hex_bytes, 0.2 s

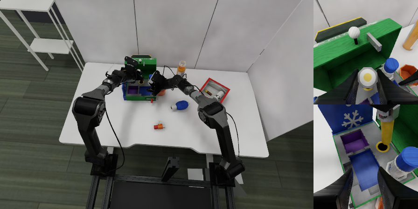R -23 863 587, -71 65 27, 39 5 92, 40. L -92 793 647, 41 61 68, 86 0 -51, 27. Camera 961, 2 88 48, 100 -2 0

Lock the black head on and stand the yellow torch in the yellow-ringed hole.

8008008008008008009897FE7FD7F97FF7FF7F8FFF
